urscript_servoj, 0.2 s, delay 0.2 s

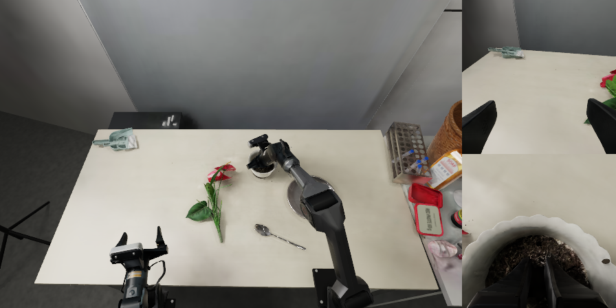R joints 31 137 -113 7 47 -8, 520 -75 55, 36 19 -91, 45 -89 0, 14. L joints 17 2 -2 0 21 -2, 174 327 179, 95 17 -27, 18 -98 2, 100. Camera -83 31 1001, 56 2 -83, 1 -100 -2
servoj([0.5480, 2.3958, -1.9657, 0.1153, 0.8127, -0.1320]) # right
rq_move(220) # right
servoj([0.2999, 0.0274, -0.0298, 0.0042, 0.3626, -0.0413]) # left
rq_move(0) # left

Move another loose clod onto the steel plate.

servoj([0.5266, 2.1779, -1.8335, 0.1195, 0.9106, -0.1465]) # right
rq_move(244) # right
